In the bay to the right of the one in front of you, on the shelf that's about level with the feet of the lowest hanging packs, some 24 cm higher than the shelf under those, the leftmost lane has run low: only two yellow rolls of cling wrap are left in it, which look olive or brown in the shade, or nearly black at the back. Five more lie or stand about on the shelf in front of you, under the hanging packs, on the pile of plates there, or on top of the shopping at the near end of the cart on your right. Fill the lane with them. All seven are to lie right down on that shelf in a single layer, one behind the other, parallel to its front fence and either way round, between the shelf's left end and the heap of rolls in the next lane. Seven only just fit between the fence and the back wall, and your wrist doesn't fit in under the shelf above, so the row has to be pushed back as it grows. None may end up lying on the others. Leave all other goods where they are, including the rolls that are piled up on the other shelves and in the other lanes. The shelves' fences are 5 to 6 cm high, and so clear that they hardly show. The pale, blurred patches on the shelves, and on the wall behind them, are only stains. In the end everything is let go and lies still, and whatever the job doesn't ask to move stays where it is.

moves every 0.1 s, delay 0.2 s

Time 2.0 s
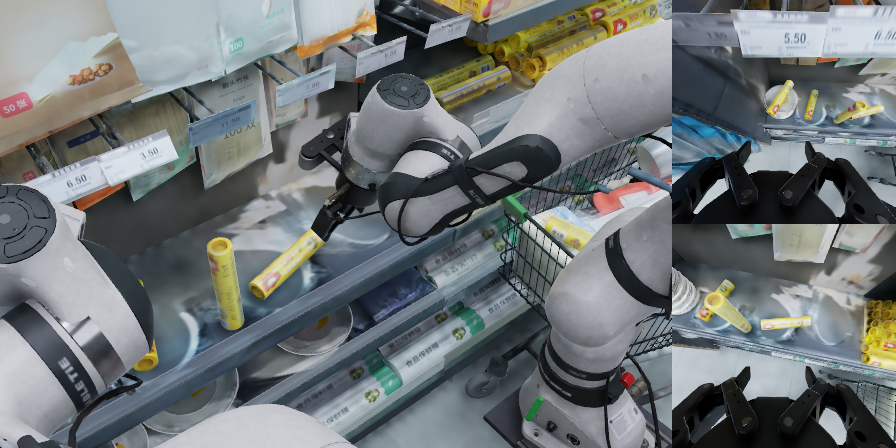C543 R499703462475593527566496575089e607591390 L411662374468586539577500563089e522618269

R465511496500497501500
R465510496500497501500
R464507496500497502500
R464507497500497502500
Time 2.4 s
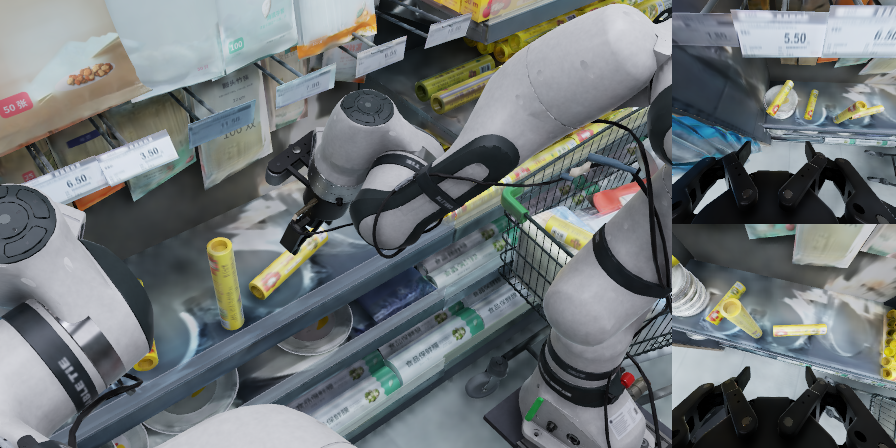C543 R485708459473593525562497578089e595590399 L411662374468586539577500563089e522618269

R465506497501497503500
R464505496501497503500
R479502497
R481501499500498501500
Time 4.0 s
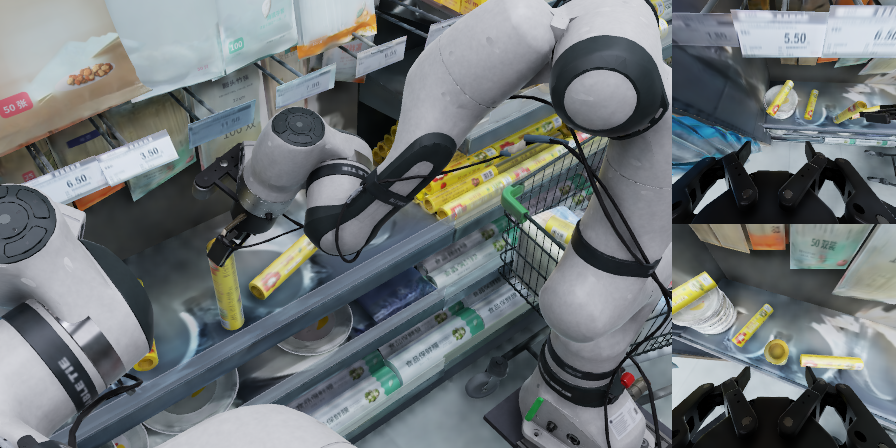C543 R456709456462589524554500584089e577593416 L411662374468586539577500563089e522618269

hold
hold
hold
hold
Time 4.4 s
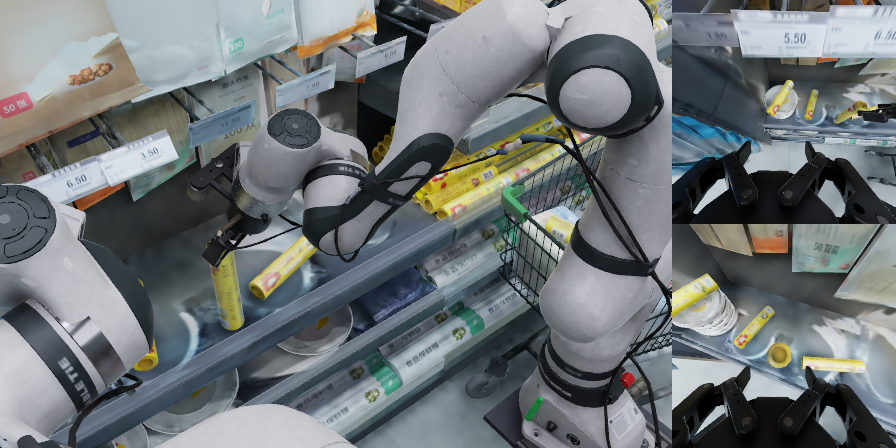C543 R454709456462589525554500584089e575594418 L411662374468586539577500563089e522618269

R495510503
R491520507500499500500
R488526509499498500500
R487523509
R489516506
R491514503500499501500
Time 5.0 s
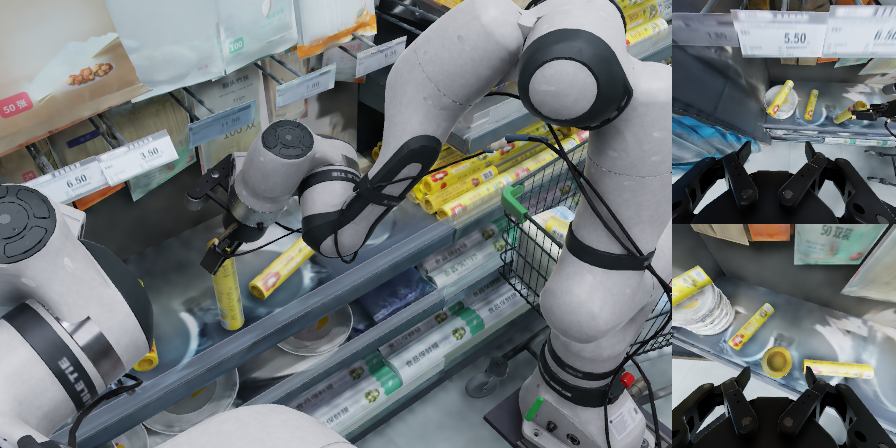C543 R451719459462590523553500585089e569597424 L411662374468586539577500563089e522618269

R496508502500499501460
R499502501500500500460
R500498499501500500460
R500498499500500500460
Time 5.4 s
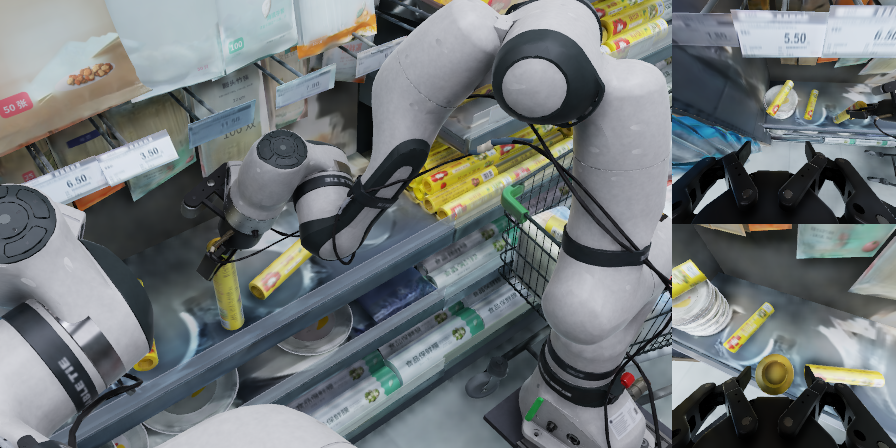C543 R449723460461589523552500586076e566599428 L411662374468586539577500563089e522618269

R501499500500500500460
R501499501500500500460
R500499499500500500460
R500499499500500500460
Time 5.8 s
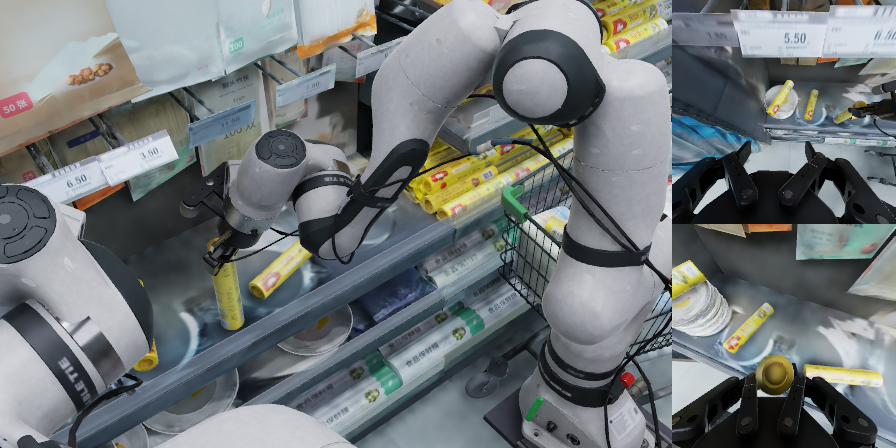C543 R449722460462589523552500586047e566599428 L411662374468586539577500563089e522618269

R500499500500500500460
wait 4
R503486497504501499490
R505471495507501499490
R513466492513500495490
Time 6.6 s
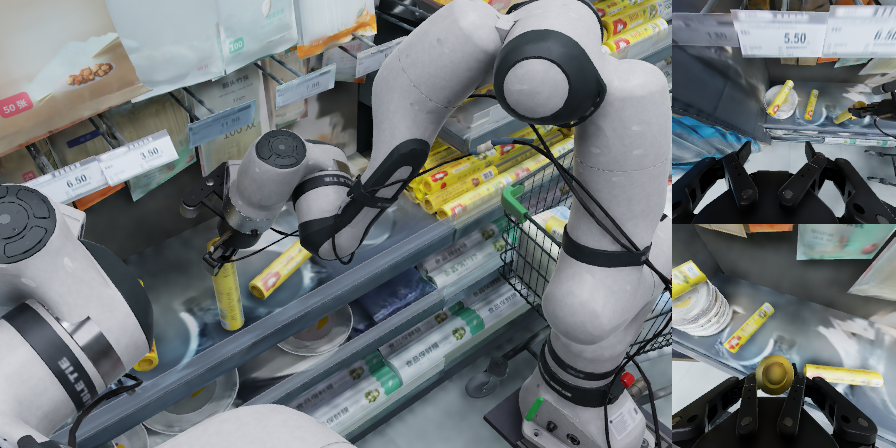C543 R449721460462589524552499586047e568598425 L411662374468586539577500563089e522618269

R520475492515498491490
R524488499515499488490
R524491506514499488490
R527498515513499486490
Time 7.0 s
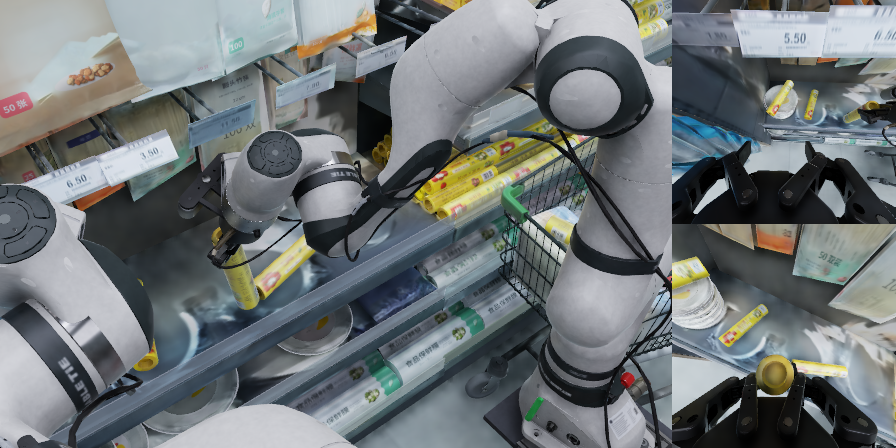C543 R456710457471586541548476584047e574594416 L411662374468586539577500563089e522618269

R528501518512498486490
R527501522511499486490
R526499523511499486490
R526498524510500486490
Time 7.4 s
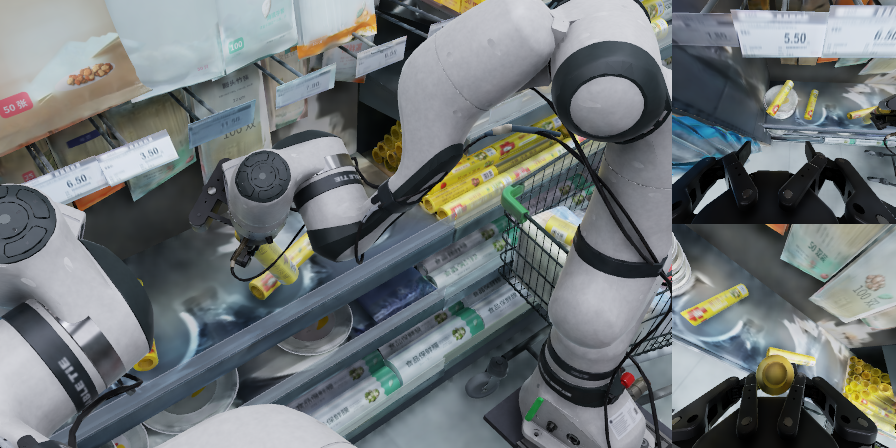C543 R468709465488582556539452579047e576593413 L411662374468586539577500563089e522618269

R524497524509500487490
R524496525508500486490
R524495525508500486490
R523493524508500486490
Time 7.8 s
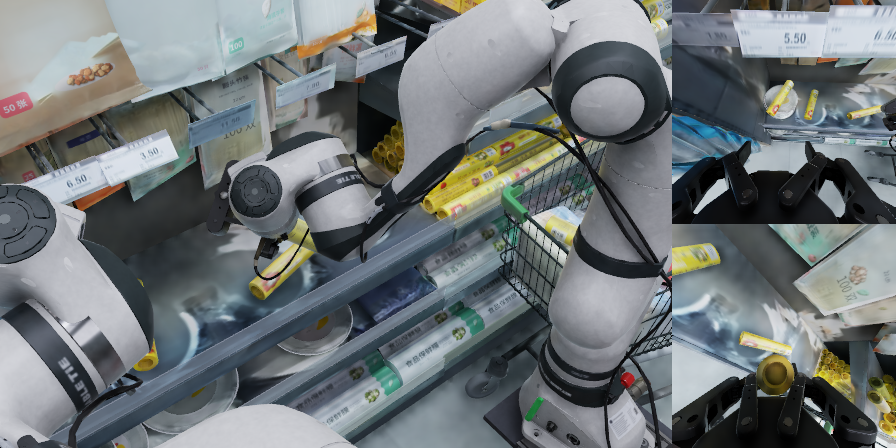C543 R482708476507573567525433570047e575593414 L411662374468586539577500563089e522618269

R523493524507500487490
R524493524507501486490
R524493524507501486490
R523492524507501486490
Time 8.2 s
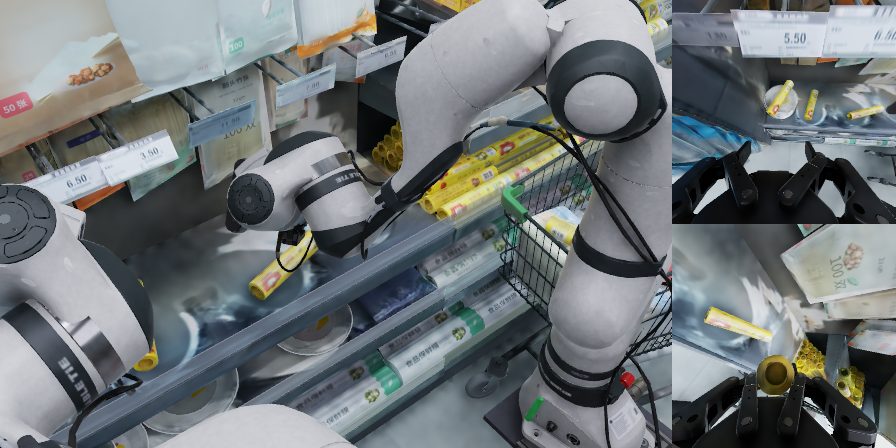C543 R492705484520565574512424564047e574593415 L411662374468586539577500563089e522618269

R523492524507500486490
R523491524507500486490
R523492524507501486490
R524491524507501486490
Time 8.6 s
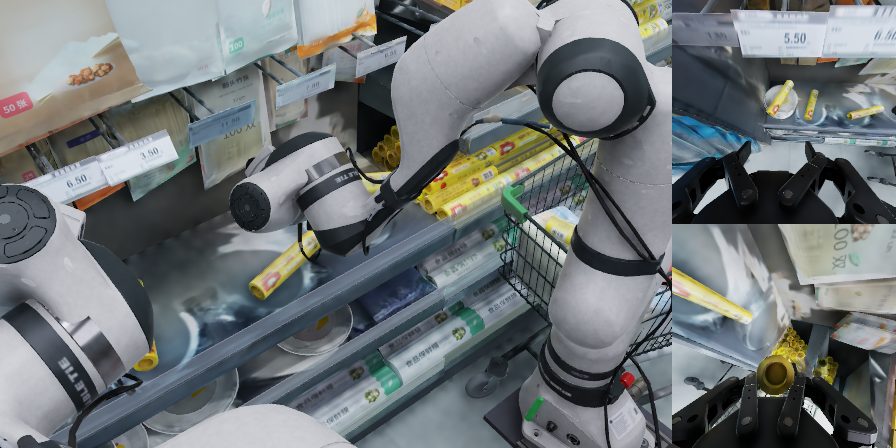C543 R502702494533552579496417556047e572594417 L411662374468586539577500563089e522618269

R523490524507501486490
R512494514504500492490
R510495512504500493490
R512494513504500491490
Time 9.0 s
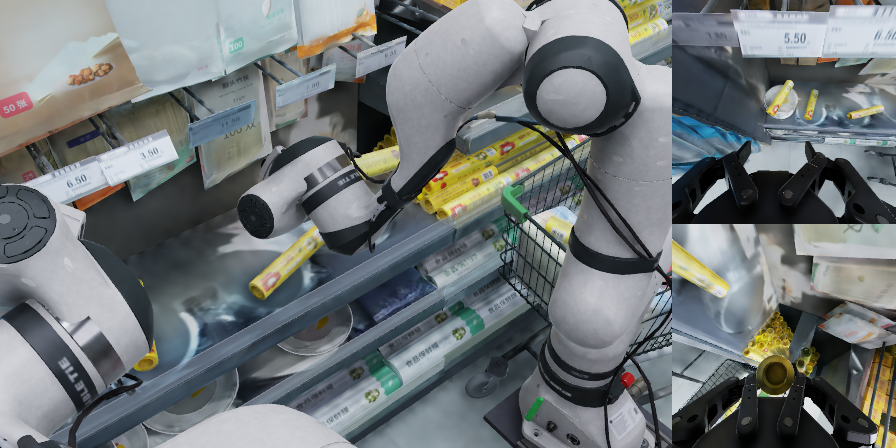C543 R512699502543538582482415549047e570595420 L411662374468586539577500563089e522618269

R515495515504501491490
R507498510502500495490
R505495508503500496490
R506495507503500495490
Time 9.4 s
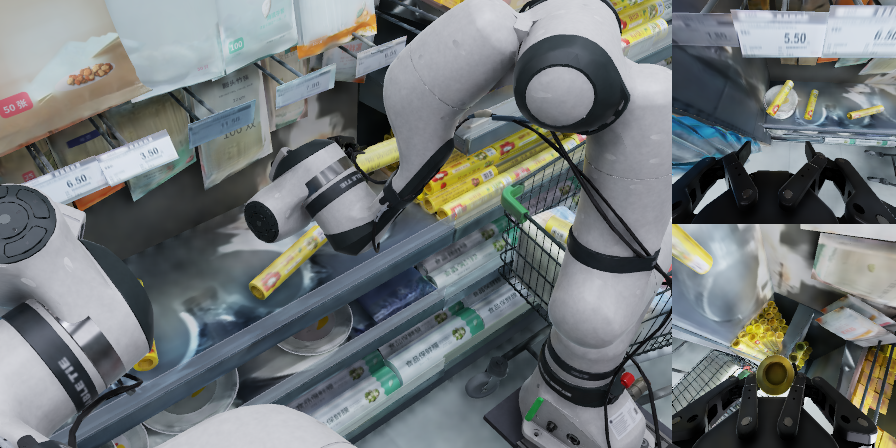C543 R517697507547531583473416546047e569596421 L411662374468586539577500563089e522618269

R506498508502500495490
R504499507502500497490
R503497506502500497490
R503497506502500497490
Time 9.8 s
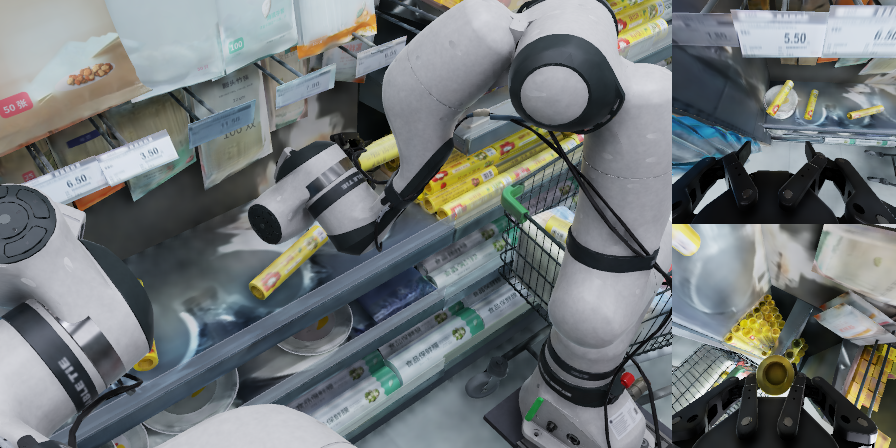C543 R520695509550525583468416544047e568597422 L411662374468586539577500563089e522618269

R503498506502500497490
R503498505502499497490
R500499503
R499500502
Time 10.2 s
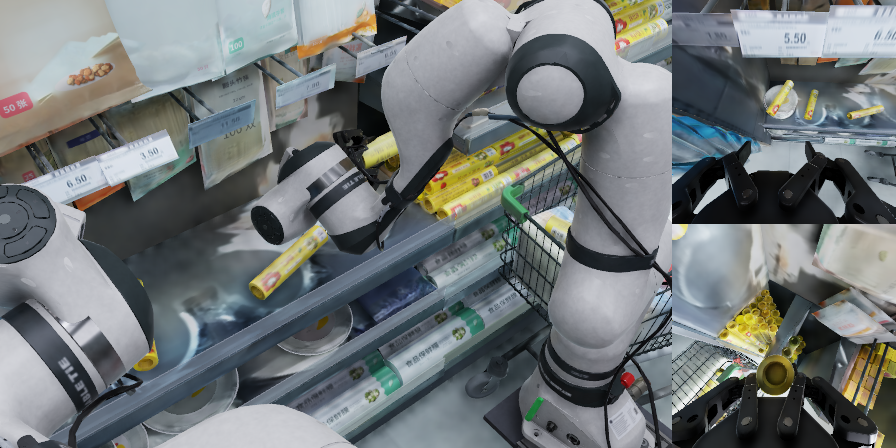C543 R522695511551522583465417543047e568597423 L411662374468586539577500563089e522618269

R498499502
R498499501
R498499501
R498499501
R499500501
hold
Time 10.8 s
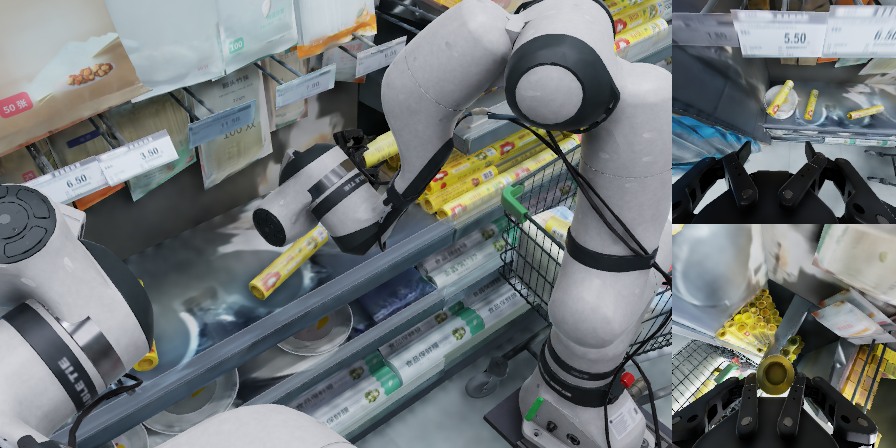C543 R522694511550521584464417542047e568597423 L411662374468586539577500563089e522618269

hold
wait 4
R511500508499501499490
R522500516498501497490
R530501522497500496490
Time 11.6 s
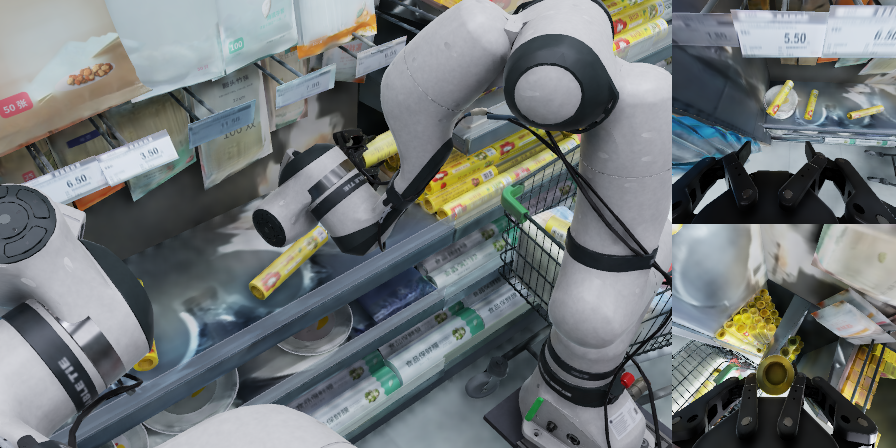C543 R524695513551521583464417543047e569597423 L411662374468586539577500563089e522618269

R528502521497499497490
R527503519497500499490
R527504519497500500490
R528503520496500500490
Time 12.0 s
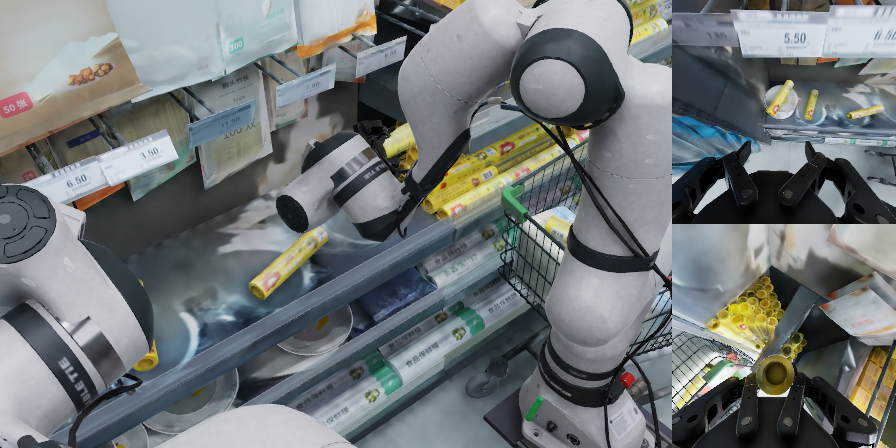C543 R535695520553521582461420546047e572595424 L411662374468586539577500563089e522618269

R529502519497499500490
R528501519497499501490
R528502519497499501490
R525502522497500501490
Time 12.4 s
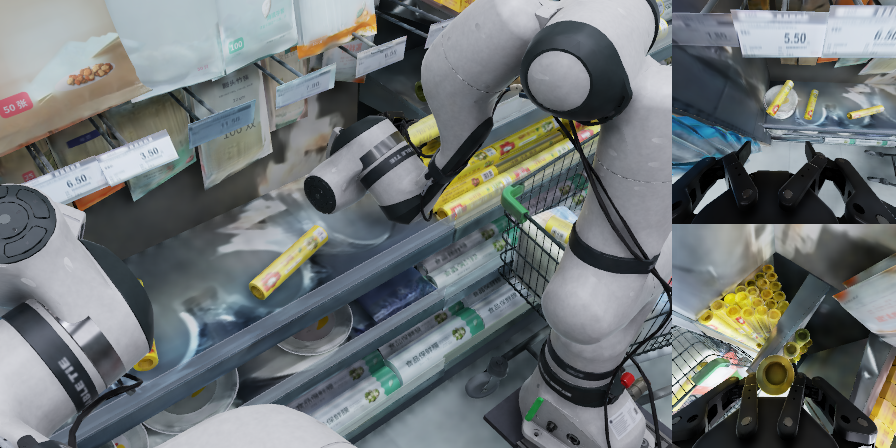C543 R546697529553525581461422549047e577594424 L411662374468586539577500563089e522618269

R521503525497500501490
R508503527
R498502528498499500490
R487502526
